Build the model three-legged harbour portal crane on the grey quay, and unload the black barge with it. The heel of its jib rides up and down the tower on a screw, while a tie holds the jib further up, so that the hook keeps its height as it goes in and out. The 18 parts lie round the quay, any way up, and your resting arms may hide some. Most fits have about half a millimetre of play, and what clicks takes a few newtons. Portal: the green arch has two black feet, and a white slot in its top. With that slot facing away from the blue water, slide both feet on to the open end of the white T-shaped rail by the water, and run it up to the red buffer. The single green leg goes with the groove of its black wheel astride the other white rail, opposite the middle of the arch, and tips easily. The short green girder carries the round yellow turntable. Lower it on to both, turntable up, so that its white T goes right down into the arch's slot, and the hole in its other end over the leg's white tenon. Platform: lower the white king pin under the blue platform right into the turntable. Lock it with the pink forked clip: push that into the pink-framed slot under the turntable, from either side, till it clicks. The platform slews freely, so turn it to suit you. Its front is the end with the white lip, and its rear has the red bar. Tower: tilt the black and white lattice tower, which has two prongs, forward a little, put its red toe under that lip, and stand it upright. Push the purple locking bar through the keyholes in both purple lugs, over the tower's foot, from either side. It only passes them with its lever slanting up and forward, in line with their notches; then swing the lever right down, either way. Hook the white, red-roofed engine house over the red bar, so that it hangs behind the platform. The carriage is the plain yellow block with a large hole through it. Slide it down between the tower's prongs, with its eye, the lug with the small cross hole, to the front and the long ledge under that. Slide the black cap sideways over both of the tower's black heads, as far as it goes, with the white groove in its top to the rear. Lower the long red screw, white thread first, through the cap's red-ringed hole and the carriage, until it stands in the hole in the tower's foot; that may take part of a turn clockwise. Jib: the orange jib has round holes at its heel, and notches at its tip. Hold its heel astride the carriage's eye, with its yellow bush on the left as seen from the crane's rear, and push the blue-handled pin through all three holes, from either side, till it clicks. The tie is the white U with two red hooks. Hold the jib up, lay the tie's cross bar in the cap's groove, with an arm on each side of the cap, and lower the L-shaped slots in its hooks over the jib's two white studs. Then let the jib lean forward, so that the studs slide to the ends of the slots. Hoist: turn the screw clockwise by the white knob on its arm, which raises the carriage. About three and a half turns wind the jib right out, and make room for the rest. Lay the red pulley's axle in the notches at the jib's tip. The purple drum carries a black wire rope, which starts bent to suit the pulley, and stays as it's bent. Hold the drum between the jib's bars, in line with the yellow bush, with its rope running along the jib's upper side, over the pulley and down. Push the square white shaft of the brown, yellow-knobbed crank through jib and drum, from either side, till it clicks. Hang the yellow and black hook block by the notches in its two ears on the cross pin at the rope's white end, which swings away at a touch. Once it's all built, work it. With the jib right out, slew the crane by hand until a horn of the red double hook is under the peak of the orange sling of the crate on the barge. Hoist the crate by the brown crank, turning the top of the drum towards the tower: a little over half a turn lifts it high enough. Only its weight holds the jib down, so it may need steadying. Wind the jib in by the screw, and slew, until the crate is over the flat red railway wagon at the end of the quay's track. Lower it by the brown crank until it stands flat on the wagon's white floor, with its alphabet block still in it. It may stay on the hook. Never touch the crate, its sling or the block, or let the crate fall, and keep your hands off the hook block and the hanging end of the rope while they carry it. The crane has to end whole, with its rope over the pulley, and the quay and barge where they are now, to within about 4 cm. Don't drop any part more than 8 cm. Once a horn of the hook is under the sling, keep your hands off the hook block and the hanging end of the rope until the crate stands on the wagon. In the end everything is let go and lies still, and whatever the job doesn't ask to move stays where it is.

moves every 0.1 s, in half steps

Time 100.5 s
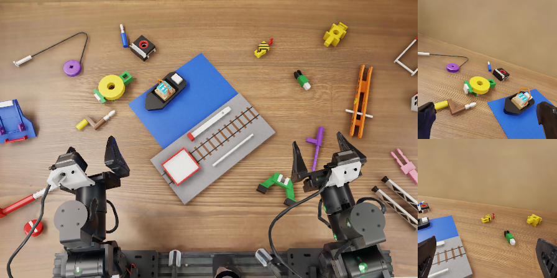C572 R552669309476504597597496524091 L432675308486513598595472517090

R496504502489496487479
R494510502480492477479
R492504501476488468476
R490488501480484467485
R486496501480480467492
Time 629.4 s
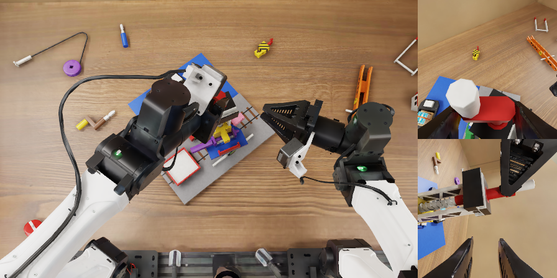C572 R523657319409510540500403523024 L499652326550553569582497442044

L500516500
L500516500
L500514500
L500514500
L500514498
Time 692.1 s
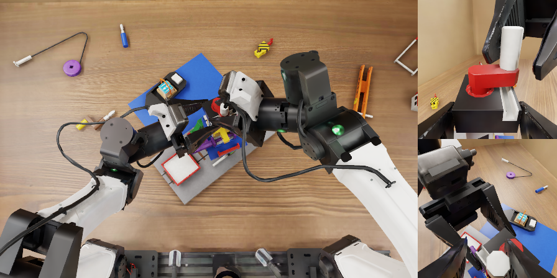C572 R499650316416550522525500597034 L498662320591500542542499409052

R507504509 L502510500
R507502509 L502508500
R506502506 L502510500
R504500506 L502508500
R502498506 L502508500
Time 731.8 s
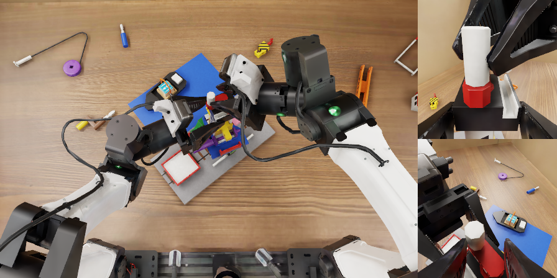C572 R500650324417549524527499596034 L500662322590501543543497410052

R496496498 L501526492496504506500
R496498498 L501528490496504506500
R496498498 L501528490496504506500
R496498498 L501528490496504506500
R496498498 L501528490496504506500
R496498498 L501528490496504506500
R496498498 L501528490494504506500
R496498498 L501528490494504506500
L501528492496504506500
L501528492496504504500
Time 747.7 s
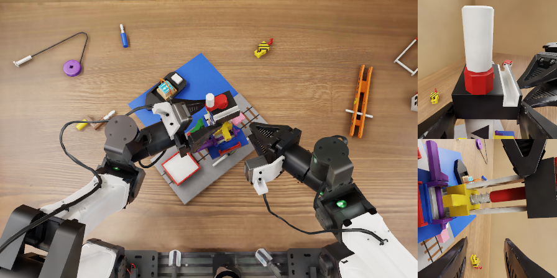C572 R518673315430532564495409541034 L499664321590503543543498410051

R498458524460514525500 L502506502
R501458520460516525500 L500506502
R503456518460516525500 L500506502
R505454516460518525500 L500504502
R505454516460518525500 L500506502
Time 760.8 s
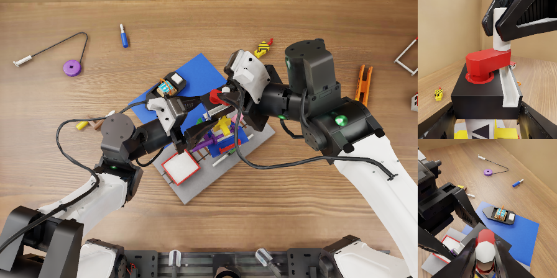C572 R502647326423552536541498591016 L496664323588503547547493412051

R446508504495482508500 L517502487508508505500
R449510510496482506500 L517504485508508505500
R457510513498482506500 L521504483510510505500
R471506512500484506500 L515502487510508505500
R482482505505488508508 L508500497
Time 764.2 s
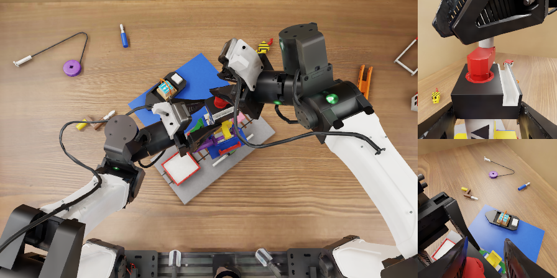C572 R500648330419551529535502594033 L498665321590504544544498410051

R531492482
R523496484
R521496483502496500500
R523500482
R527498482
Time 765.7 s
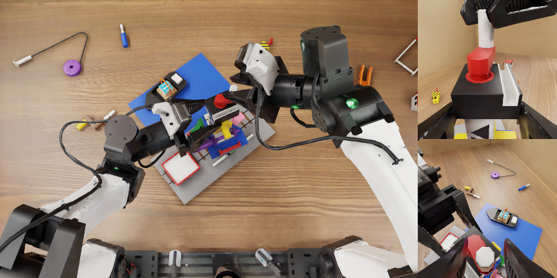C572 R506646327418550528532500595033 L498665321590504544544498410051

R502504498
hold
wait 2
R500500500498500500495
R500500500498500500495
R500498502500500500494
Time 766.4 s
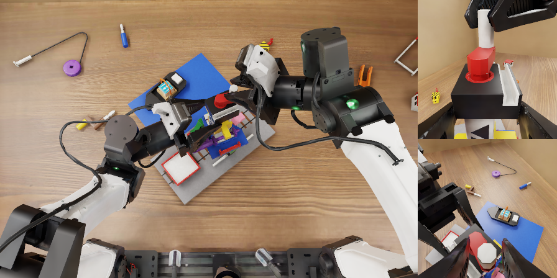C572 R506647327418550527532501595029 L498665321590504544544498410051

R500498502500500500494
R500498502500500500494
R500498502500500500494
R498498502502500500494
R498498502502500500494
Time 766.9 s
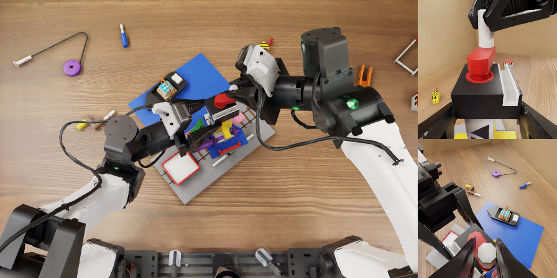C572 R506647327418550527532501595018 L498665321590504544544498410051

R498498502500500500494
R498498502500500500494
R498498502502500500494
R498498502502500500495
R498498502500500500495
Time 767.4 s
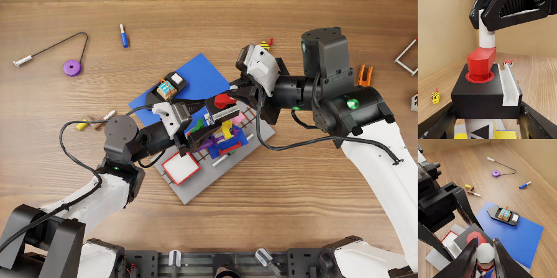C572 R506647327418550527532501595015 L498665321590504543544498410051

R498498502500500500507
hold
hold
hold
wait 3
R498498496
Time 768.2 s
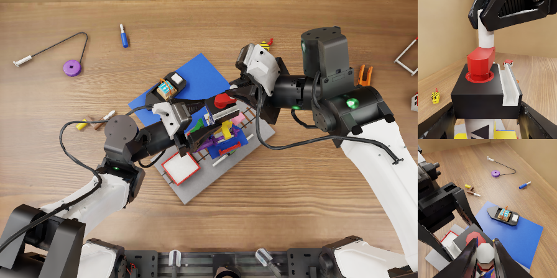C572 R506647327418551527532501595015 L498665321590504543544498410051

R499498490502500498500
R499500484
R500500474
R494500466
R491500457
R481500453
R473500452
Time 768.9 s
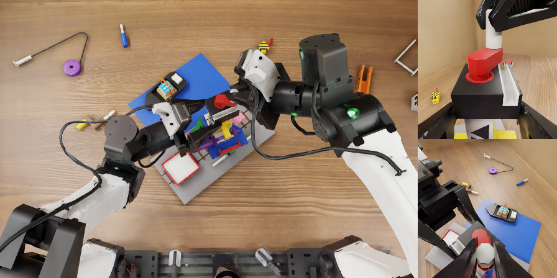C572 R506647325421552532536499593015 L498665321590504543543498410051

R465500455500494502500
R455500455500490504500
R449502460500486506500
R446502466500486506500 L506498498
R453504481500488504500 L508500497
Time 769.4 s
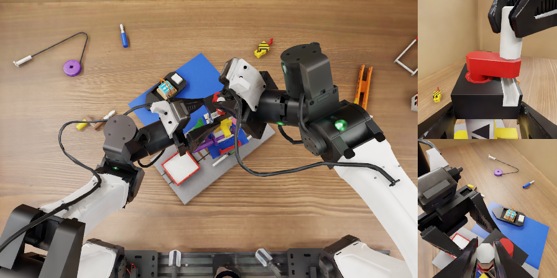C572 R500647320420552530534499594015 L498665322589503545545497411051

R464502497500494504500 L506498496
R476502502 L504498498
R480500505 L504498498
R483500509 L504498498
R481500511 L504498498
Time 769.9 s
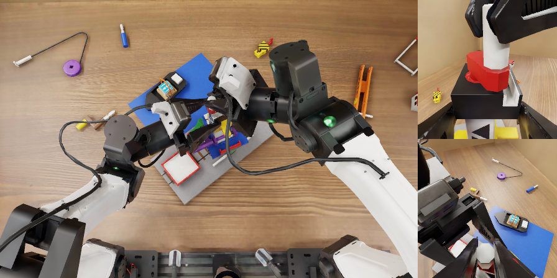C572 R496647321419551528532500595015 L498665322590504544544498410051

R487500513 L504498498
R493500516 L504498498
R495500512 L504498498
R497500508 L504498498
R498500506 L504498498
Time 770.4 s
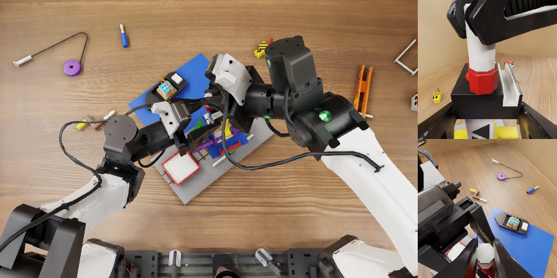C572 R495647323419552527532500595015 L498665322590504544545498410051

R498500504 L504498498
R498500504 L504498498
R498500506 L504498498
R498500504 L504498498
L504498498
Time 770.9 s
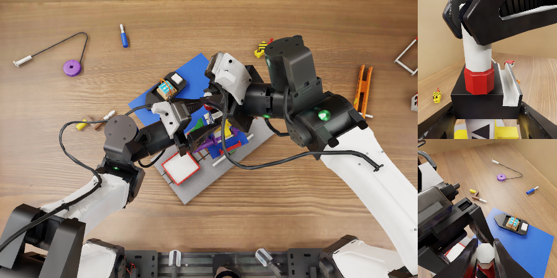C572 R494647323419551527532500595015 L498665322590504544544498410051

L504498498
L504498498
L504498498
L504498498
L504498498
R500500504 L504498498
R497498508 L504498498
R495498516 L504498498
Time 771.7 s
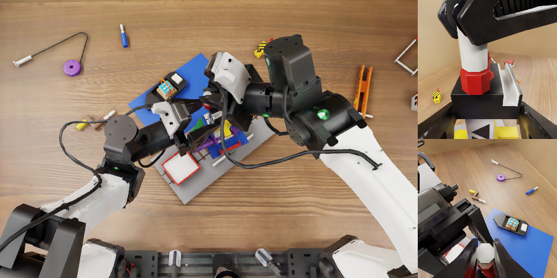C572 R494647324419551528532500595015 L498665322590504544544498410051

R494498522 L502498498
R500498524 L504498498
R502498526 L504498498
R510498525 L504498498
R516496523 L504498498
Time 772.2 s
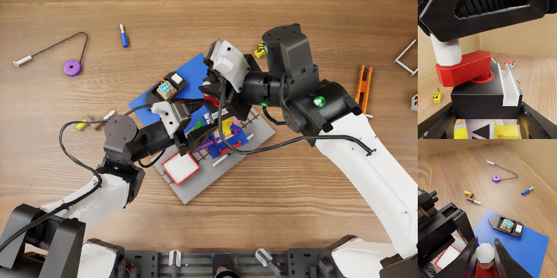C572 R494647329419551528533500594015 L498665322589503545545498411051

R525496520 L504498496
R531496518 L504498496
R537496513 L504498498
R540496507 L502498498
R542496501
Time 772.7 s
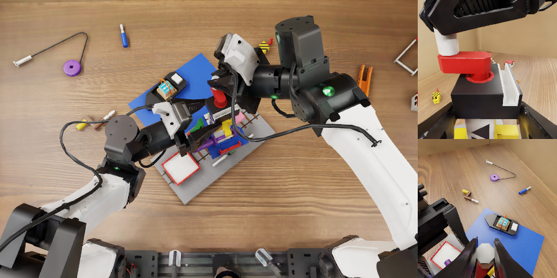C572 R498647332418551527532500595015 L498665322590503544544498410051

R543496493
R541498485
R544498477
R538498467
R533498460
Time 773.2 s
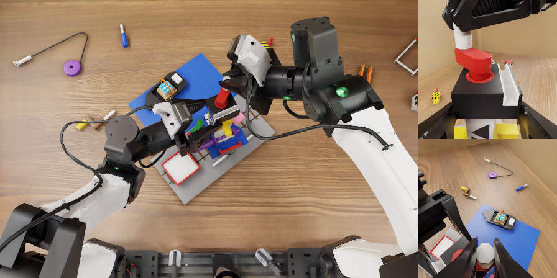C572 R504647331419551528533500594015 L499665322590503544544499410051

R525498462
R515498461
R509498461
R507498456 L498496502
R503500456 L498496502
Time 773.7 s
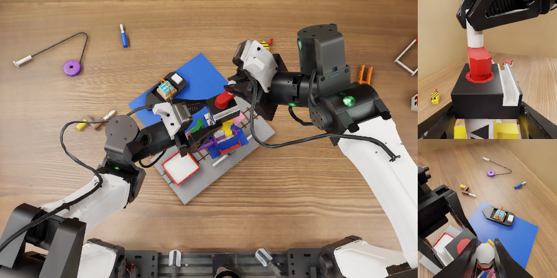C572 R506647329420551531535499594015 L499665321590503543543499410051

R501498458 L498496502
R499500458498494502500 L498496502
R497498462498492502500 L498496502
R495500464498492502500 L498496502
R494498466498492502500 L498496502
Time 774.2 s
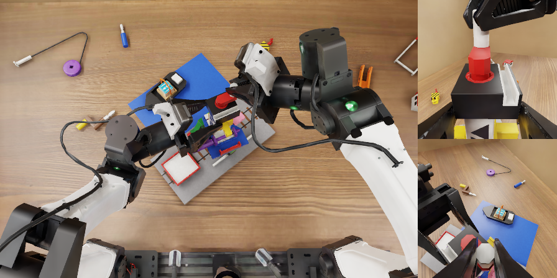C572 R506647328420551531536499593015 L499665321590503543543499410051

R494498466498492502500 L498496502
R494498466498492502500 L500496502
R494498466498492502500 L500496502
R494498470498492502500 L500496502
R494498475498492502500 L500496502
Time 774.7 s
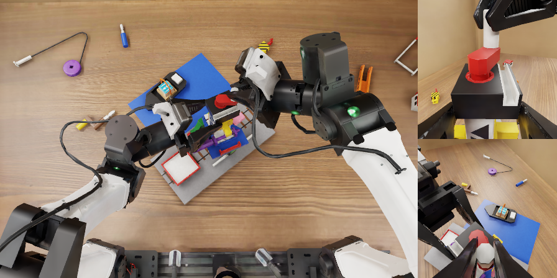C572 R507647325420552531536499593015 L499665321590503543543498410051

R493498483498492502500
R493498489500494502500 L500496502
R492498493 L500496502
R494498494
R494498496
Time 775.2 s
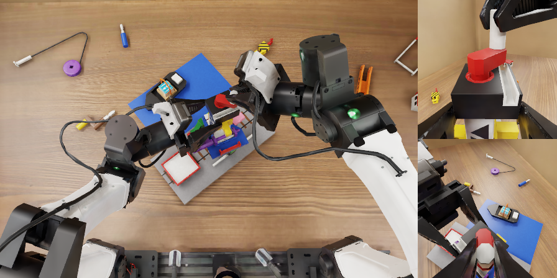C572 R506647324420552529534499594015 L498665321590504543543498410051

R496498498
R496498498
R496498498
R496498498
hold
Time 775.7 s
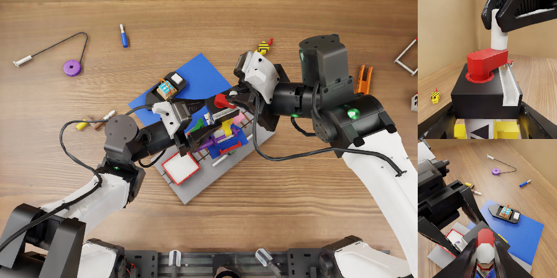C572 R506647324419552529533500594015 L498665322590504544544498410051

hold
hold
hold
hold
R498500498
R498498494
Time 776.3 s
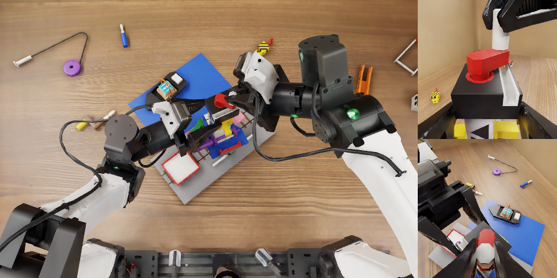C572 R506647323419552528533500595015 L498665322590504544544497410051

R493500487
R491500481
R491500487
R492498493500510498500
R488498499498512498500
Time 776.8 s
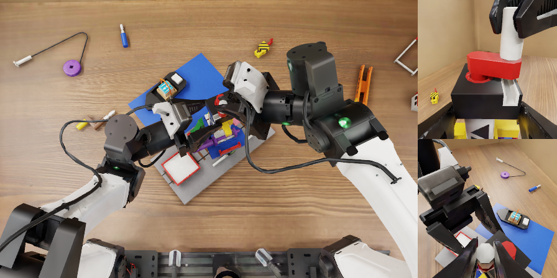C572 R501647319417551525528499596015 L499665321590504543543498410051

R484498501498512498500
R482498505498510498500
R477498506498508500500
R473498514
R469498518
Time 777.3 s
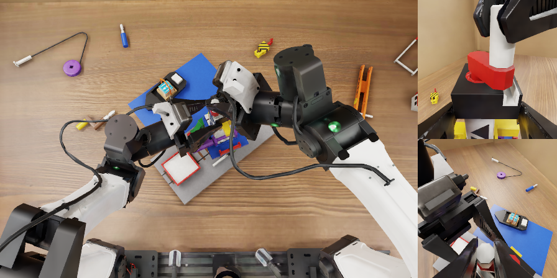C572 R497647320419551529533499594015 L499665321590504543543498410051

R474498526
R478496535
R483496539
R487496543
R497496544
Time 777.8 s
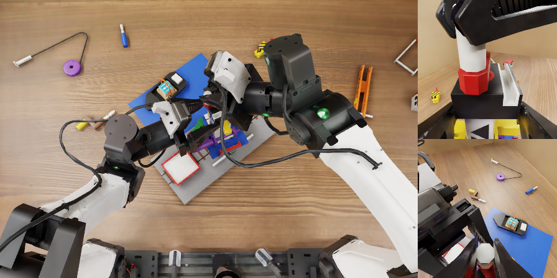C572 R494647324419551527532500595015 L498665322590504544544497410051

R503496542
R507496541
R513498541502506498500 L502500496
R519496541502508498500 L502500496
R523496544502510498500 L502500496
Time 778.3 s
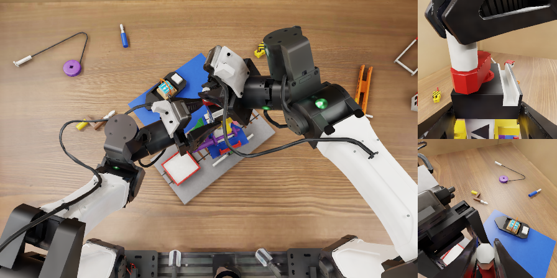C572 R493647326417551524528501596015 L498664322589504545545497411051

R523496544502510498500 L502500496
R525498544502512496500 L502500496
R527496544502514496500 L502500496
R527496546502516496500 L502500496
R527498546502516496500 L502500496
